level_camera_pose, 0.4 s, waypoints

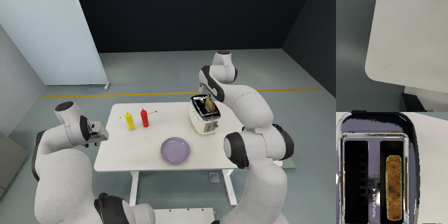R 277 670 760, 1 100 -1, 97 -1 26, 46. L -411 709 430, 0 100 -1, 98 0 18, 35. Camera 961, -1 74 68, 100 2 0
R569667440501600499597499526046 L397677358500600499598500518035

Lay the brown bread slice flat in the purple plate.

R569684445501600500597499526048 L397677358500600499598500518036
